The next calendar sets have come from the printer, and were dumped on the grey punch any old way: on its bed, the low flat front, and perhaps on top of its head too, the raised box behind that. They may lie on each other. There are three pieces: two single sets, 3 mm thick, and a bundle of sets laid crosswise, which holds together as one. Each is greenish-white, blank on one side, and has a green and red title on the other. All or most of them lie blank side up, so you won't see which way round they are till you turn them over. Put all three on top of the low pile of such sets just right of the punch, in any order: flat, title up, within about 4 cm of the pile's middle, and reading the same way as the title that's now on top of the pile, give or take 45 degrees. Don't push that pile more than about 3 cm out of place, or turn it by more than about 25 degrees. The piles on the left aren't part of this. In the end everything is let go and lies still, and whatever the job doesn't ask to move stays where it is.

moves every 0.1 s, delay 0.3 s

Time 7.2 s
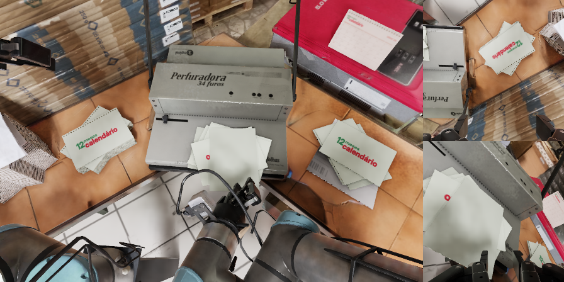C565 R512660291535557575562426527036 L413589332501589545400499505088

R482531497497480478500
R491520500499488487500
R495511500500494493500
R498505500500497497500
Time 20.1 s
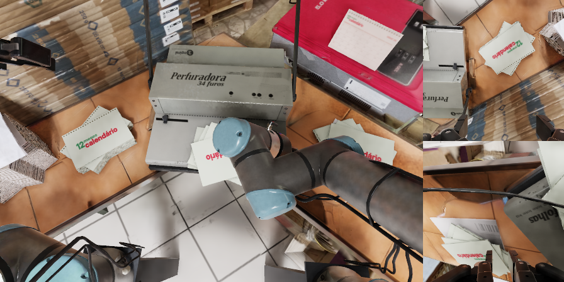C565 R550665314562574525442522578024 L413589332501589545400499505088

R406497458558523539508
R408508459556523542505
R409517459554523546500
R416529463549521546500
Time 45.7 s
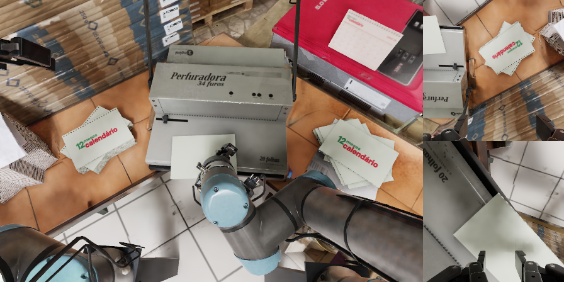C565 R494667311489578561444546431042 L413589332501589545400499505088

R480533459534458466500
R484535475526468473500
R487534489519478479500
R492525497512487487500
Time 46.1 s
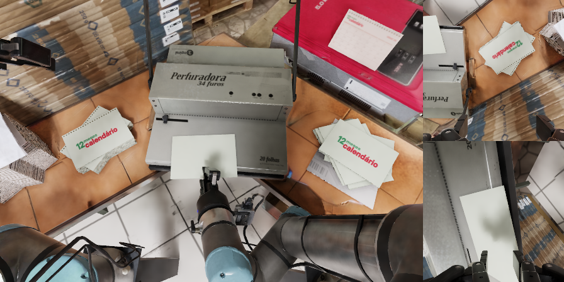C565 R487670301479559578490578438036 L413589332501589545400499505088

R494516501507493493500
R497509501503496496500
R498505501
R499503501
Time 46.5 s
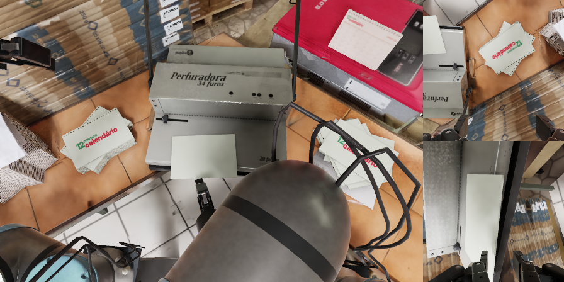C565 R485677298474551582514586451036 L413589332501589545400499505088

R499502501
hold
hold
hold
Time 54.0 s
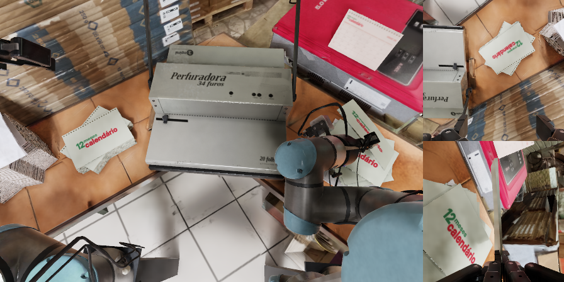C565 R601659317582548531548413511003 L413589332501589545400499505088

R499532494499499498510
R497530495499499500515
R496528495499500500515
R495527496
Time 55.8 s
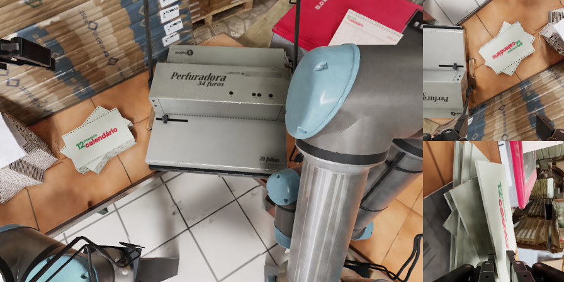C565 R600678313582546533543411517018 L413589332501589545400499505088

R471474490496500508500
R466463490496500506525
R460455489497501504525
R455450483498500504540
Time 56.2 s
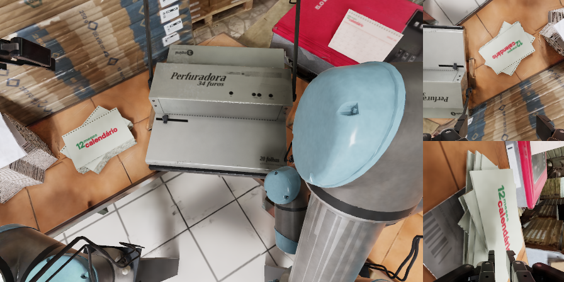C565 R592675311577556531552417521018 L413589332501589545400499505088

R451446477499500504540
R456451475499500504540
R462456476499500503540
R474469482500500502530
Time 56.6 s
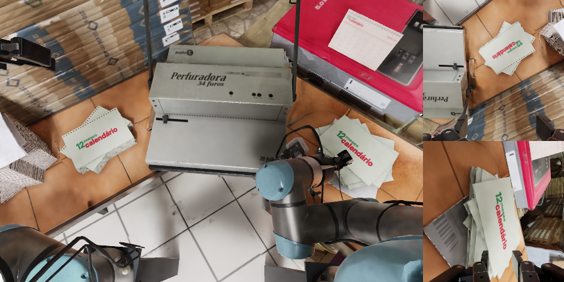C565 R583666308575559530555419523044 L413589332501589545400499505088

R484480488500500501528
R491489493500500501514
R496494497
R498497499
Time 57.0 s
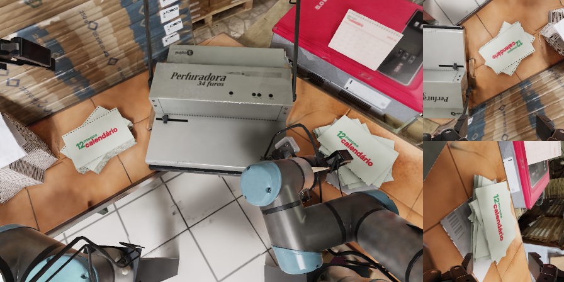C565 R575657303574561529557421523083 L413589332501589545400499505088

R499498500
hold
hold
hold
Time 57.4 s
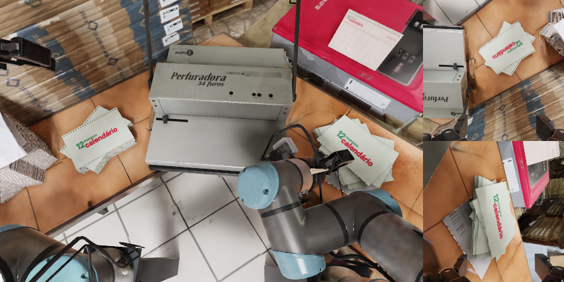C565 R574655302573561529557421523087 L413589332501589545400499505088

hold
hold
hold
hold
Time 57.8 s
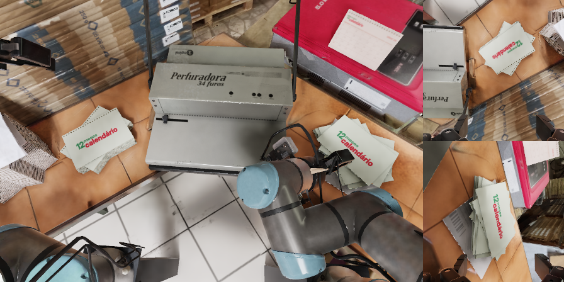C565 R573655302573562529557421523087 L413589332501589545400499505088

hold
hold
hold
hold
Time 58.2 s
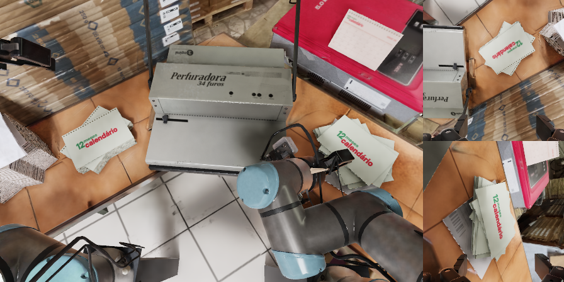C565 R573655302573561530557421523087 L413589332501589545400499505088

hold
hold
hold
hold
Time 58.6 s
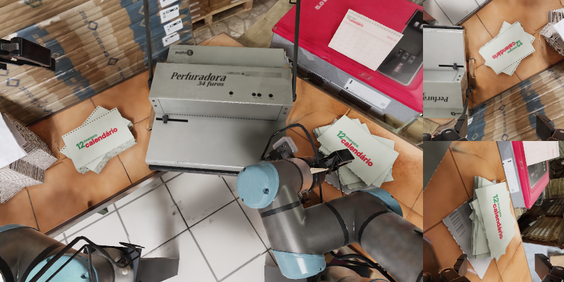C565 R573655302573561529557421523087 L413589332501589545400499505088

done
